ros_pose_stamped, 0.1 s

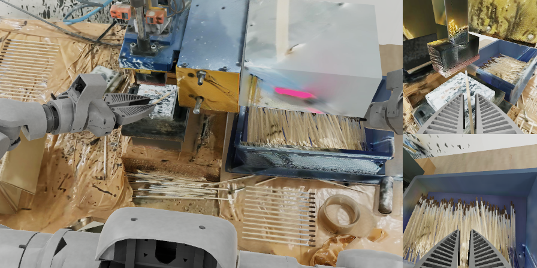R 620 -326 167, 53 38 -76, 21 -93 -31, 15. L 534 160 236, 60 -65 -47, -74 -67 0, 17. Camera -172 -56 1147, 57 7 -82, 12 -99 0
right_pose: {position: {x: 0.6198, y: -0.3260, z: 0.1669}, orientation: {x: -0.936, y: -0.057, z: -0.296, w: 0.182}}
right_gripper: {position: 0.0147}
left_pose: {position: {x: 0.5344, y: 0.1602, z: 0.2363}, orientation: {x: 0.783, y: -0.347, z: 0.472, w: 0.207}}
left_gripper: {position: 0.0165}

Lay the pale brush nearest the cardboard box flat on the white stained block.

right_pose: {position: {x: 0.5952, y: -0.3299, z: 0.1652}, orientation: {x: -0.938, y: -0.058, z: -0.291, w: 0.181}}
right_gripper: {position: 0.0160}
left_pose: {position: {x: 0.5338, y: 0.1610, z: 0.2383}, orientation: {x: 0.784, y: -0.347, z: 0.472, w: 0.207}}
left_gripper: {position: 0.0196}
